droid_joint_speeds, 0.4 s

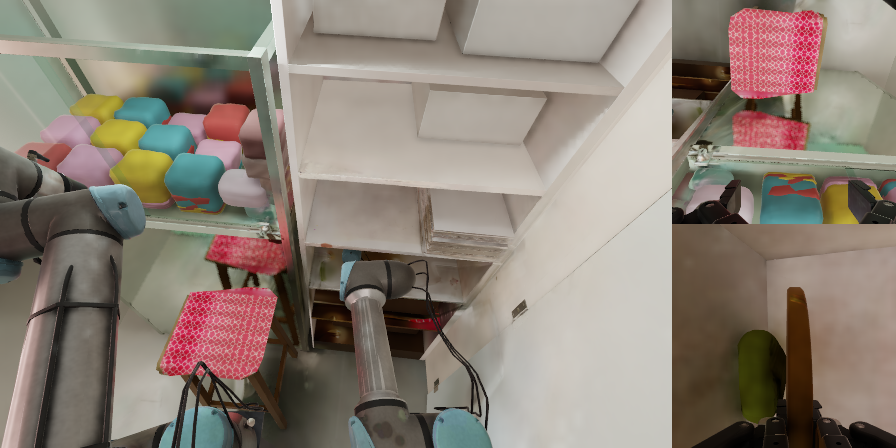R joints 93 10 45 -216 -103 94, 922 -128 -211, 94 -18 -30, 29 -5 95, 19. L joints 108 -113 106 -109 -99 17, 379 471 402, 44 -1 -90, 2 100 0, 87. Camera -52 6 917, 64 -1 -77, 1 -100 2

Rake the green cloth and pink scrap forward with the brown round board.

[0.03, -0.12, 0.48, -0.38, -0.03, 0.00, 1.00, 0.00, 0.00, 0.00, 0.00, 0.00, 0.00, 0.01]
